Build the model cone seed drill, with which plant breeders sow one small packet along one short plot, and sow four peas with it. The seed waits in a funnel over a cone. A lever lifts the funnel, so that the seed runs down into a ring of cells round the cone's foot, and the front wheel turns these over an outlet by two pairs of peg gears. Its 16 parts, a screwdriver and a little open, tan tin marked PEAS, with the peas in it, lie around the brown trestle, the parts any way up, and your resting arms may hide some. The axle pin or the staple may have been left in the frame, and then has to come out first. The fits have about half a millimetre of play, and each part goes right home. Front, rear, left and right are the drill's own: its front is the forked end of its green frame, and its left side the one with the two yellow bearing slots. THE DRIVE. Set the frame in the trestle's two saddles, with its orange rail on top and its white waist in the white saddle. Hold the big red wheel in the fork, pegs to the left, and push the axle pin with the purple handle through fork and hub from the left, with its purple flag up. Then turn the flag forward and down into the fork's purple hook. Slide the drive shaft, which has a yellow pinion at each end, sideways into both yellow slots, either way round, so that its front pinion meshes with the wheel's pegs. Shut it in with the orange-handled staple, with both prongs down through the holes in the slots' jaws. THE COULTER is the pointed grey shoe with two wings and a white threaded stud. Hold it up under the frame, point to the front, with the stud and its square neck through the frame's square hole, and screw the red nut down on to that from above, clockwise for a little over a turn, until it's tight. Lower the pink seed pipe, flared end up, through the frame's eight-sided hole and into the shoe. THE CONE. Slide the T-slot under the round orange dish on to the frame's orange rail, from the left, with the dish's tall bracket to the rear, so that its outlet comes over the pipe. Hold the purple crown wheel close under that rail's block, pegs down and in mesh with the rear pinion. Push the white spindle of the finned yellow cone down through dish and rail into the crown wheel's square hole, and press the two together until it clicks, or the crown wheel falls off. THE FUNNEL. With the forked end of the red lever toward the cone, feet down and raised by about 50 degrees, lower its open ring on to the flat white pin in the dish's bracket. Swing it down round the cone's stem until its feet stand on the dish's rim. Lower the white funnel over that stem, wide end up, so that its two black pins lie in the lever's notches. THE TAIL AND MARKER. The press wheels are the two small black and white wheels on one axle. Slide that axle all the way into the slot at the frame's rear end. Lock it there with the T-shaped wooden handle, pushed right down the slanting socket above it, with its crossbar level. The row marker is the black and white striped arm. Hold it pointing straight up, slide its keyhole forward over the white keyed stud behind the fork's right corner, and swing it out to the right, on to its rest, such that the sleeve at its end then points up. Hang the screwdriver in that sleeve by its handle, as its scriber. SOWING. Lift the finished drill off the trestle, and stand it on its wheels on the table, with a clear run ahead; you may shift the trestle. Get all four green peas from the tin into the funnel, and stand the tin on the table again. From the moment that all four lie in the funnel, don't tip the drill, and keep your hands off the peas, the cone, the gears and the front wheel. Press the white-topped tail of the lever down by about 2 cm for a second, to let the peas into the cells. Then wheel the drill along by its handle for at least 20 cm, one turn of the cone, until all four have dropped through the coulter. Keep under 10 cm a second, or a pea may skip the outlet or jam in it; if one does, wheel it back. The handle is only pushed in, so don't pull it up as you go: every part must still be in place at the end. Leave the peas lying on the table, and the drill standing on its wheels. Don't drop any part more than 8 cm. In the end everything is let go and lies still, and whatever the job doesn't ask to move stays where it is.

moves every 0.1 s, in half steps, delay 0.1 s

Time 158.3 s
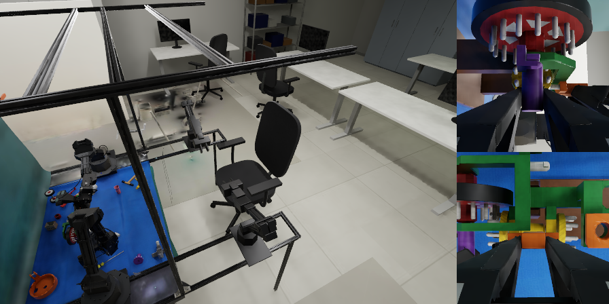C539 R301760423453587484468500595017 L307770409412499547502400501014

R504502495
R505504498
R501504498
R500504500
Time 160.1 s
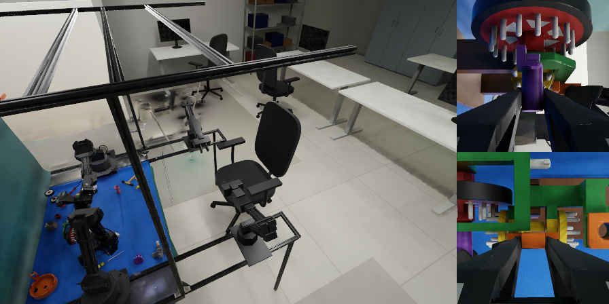C539 R301762423453587484468500595017 L307770409412499547502400501014

R501516498
R500514500
R500514500
R501514498
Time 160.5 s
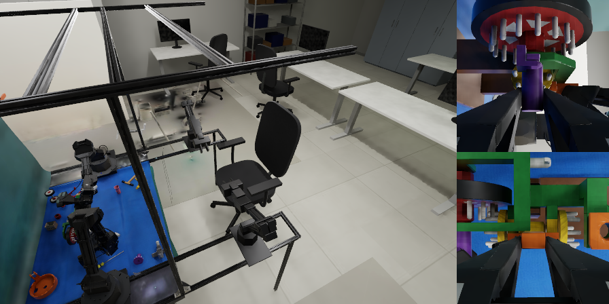C539 R301763423453587484467500595017 L307770409412499547502400501014

R501512498
R501512498
R501508498
R500506500
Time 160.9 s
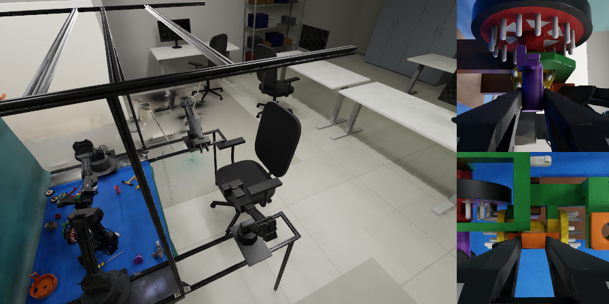C539 R301764423453587485467499595017 L307770409412499547502400501014

hold
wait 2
R501500498500500500520 L500500500500500500520
R500500500500500500519 L500500500501500498520
R499498497500500500515 L500500500500500500515
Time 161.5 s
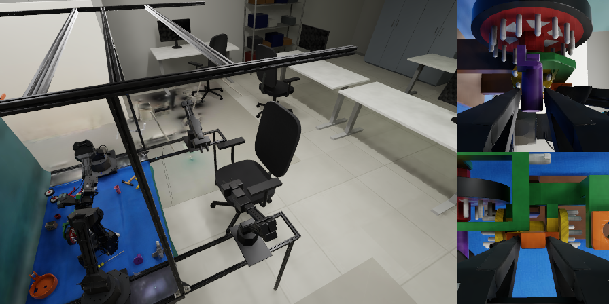C539 R301765423453587486468498595027 L307770409412499547502400501024

R499494497
R500492496
R500494496
R500492496
R504486502499500502500 L516500499500502500500
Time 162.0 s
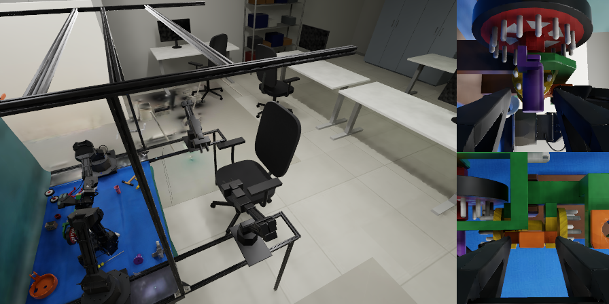C539 R301765423453587486468498595035 L307770409412499547502400501033

R506480510501500503500 L529498500502504501500
R509480513 L538500500502508501500
R511480510502500501500 L529500498500506500500
R509474504 L518504491
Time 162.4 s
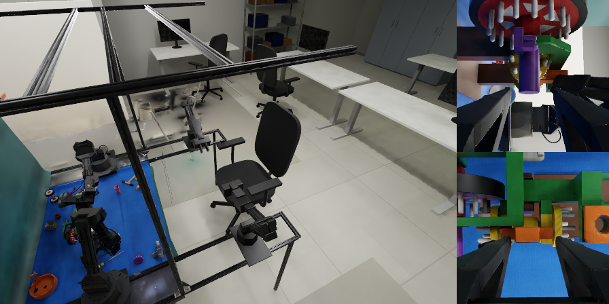C539 R301763424452587487468496595035 L311770410413497549503400500033

R509476500498500499500 L509504485498498499500
R508480497 L507504481
R510482498496498498500 L507504481498496499500
R512482499 L507506481
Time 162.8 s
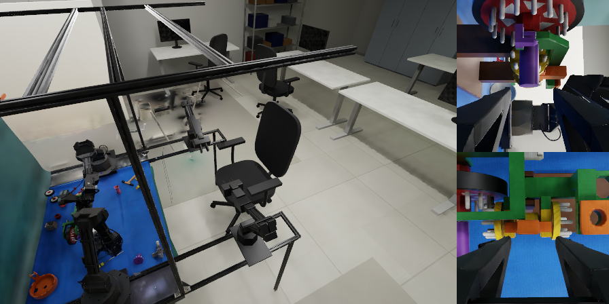C539 R303760424452587487469497595035 L312770408412497548503400500033

R510482498 L509506482
R506486496 L505504485
R504494500 L502504490
L502504492
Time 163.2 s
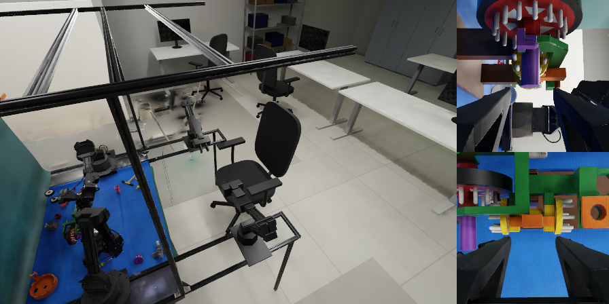C539 R304757424453587485468499595035 L313770406412498547503400500033

L501504494
L501504494
L501504494
L501502494
hold
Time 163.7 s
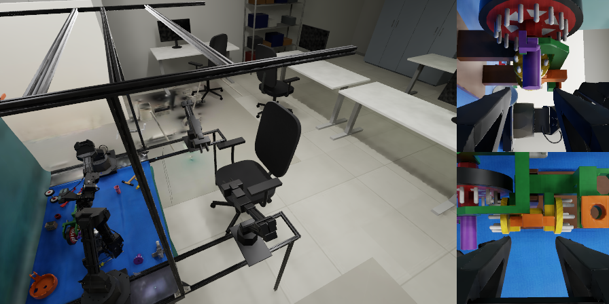C539 R304757424453587485468498595035 L313770406412498547502400500033

hold
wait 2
R488482479497486496500 L505494504511498494500
R478462458495472491500 L510484507526498488500
R478462463493478492500 L509486509523500489500
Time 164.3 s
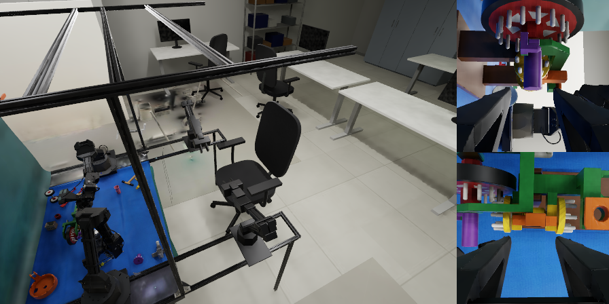C539 R305757423454587483461497592035 L314770405412498547500400497033

R462440462491480491500 L506480510526498488500
R458422463491474491500 L507476508531496486500
R466426469490478493500 L506478510527498489500
R458422471491476496500 L509476513530498488500
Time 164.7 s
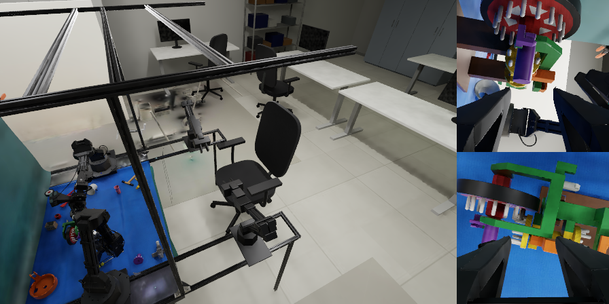C539 R300752417460588475446499584035 L315768405411498546493402483033

R456420472492470498500 L509474513535496486500
R464428478492478498500 L507478512529498489500
R451428481493476501500 L510478511531498486500
R443428484496468503500 L512476512537498482500
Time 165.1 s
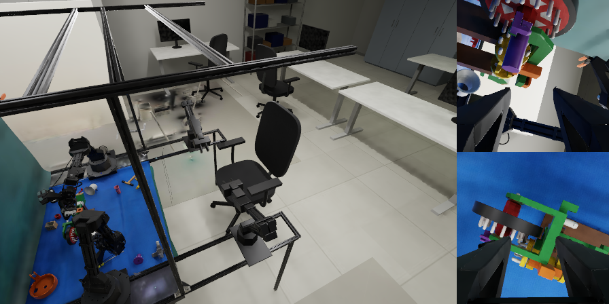C539 R294743413464588468432499573035 L317765406410497544487407467033

R431430492501466507505 L516474514542498480500
R421442498504468511505 L516476514542498480500
R421462509511468514500 L516478514543498478500
R424474515514470513500 L517478515543498478500
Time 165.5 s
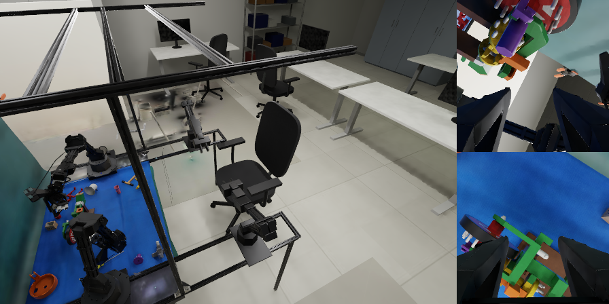C539 R284735412466587464417491555039 L319762407409498541478419446033

R427490523518472513500 L518480513544498477505
R425500527521474512500 L518482513542498476505
R427514532524476509500 L518484513542496476500
R430524536527476508500 L520484514542496476500
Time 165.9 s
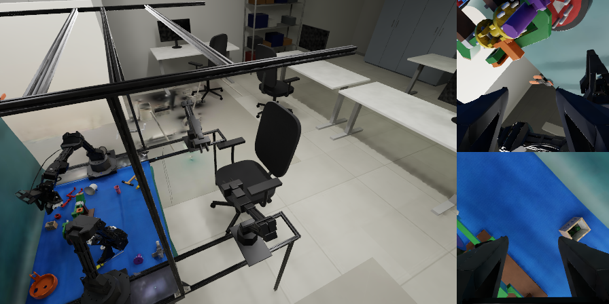C539 R270737416464588471409474532039 L322760407408501539469440427037

R436534538527478504505 L520486514542498476500
R439538540526480501505 L522486515540498477500
R454526531518486500500 L516488514528500482500
R456528532517488497500 L516490514528500482500
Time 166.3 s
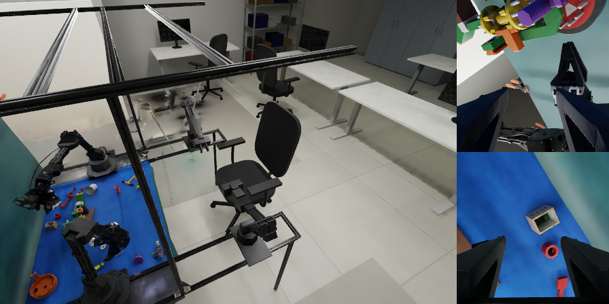C539 R260745423464592482407466514044 L325758408407504538464460416037

R457536535518486495500 L517492515532498480500
R462532533516486494500 L517492515531498481500
R459538536515488492500 L519492516528498482500
R459542540516486490500 L519490516529498481500
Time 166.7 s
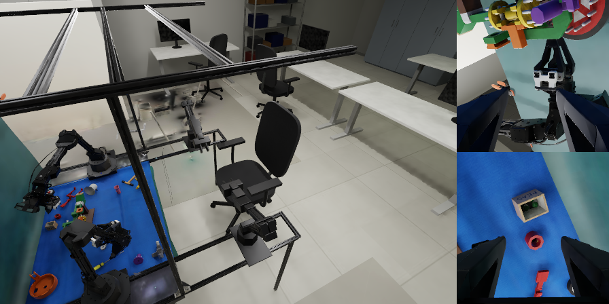C539 R255752428467594489406466501044 L327758408407507537463474411037

R460544539514486489500 L519490516531500481500
R460546539511488485500 L521492517531500481500
R461550541510488483500 L520494514529498481500
R462554544511488481500 L522494515530498479500
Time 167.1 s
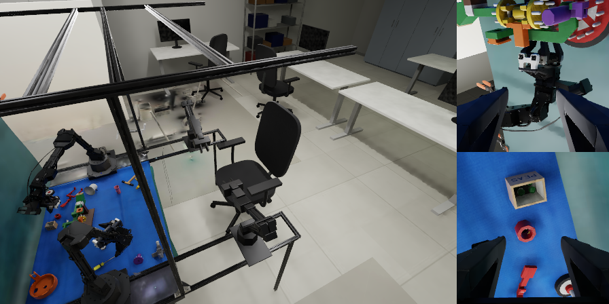C539 R248761434473596496405473487044 L330758408407511536463491408037

R462554544506488478500 L521492517530498479500
R464556543502488477500 L523494517530498479500
R466556544500490476500 L523494517530498479500
R477536531499496484500 L517494515523498484500
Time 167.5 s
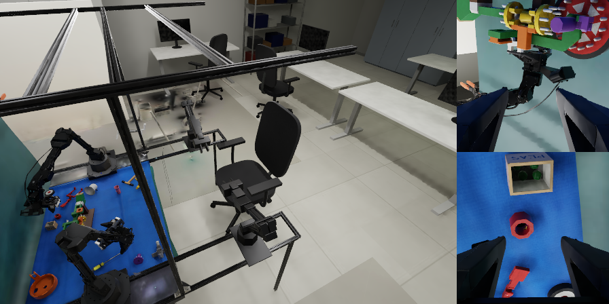C539 R242772442484599500404485475044 L332758408408516536465508407037

R490534535499498479500 L521494517526498481505
R503542546499496475500 L527494517533496476505
R504534539499500478500 L525494516527498480500
R499514522497504488500 L527496517528498478500
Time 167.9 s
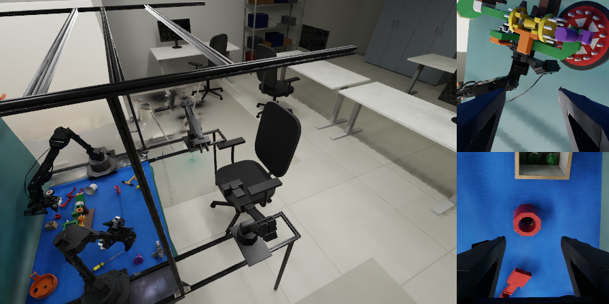C539 R240781449497600501405497469044 L336759408409521536469524408041

R500500509496506494500 L530496516535496472500
R503494504497504496500 L538498518540494468500
R503494504 L541498517540494466500
R503494504 L542500518539492465500
